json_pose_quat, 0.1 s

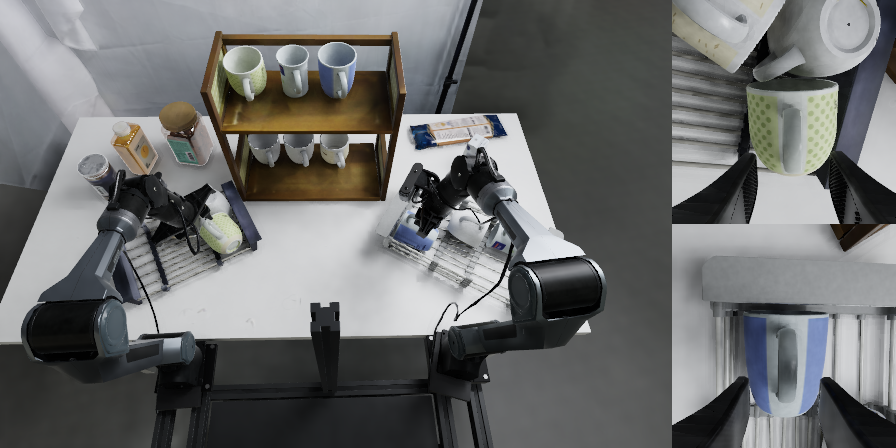R 283 -237 149, 19 17 -97, 85 -52 8, 40. L 276 273 145, 28 -15 -95, 63 -72 30, 40. Camera -162 -22 900, 49 -2 -87, -2 -100 0
{"right": {"position": [0.283, -0.237, 0.149], "rotation": [0.025, -0.861, -0.492, -0.126], "gripper": 0.040}, "left": {"position": [0.276, 0.273, 0.145], "rotation": [0.122, 0.920, 0.356, 0.105], "gripper": 0.040}}

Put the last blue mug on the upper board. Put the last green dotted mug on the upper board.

{"right": {"position": [0.288, -0.235, 0.132], "gripper": 0.039}, "left": {"position": [0.279, 0.270, 0.128], "rotation": [0.130, 0.919, 0.357, 0.105], "gripper": 0.039}}
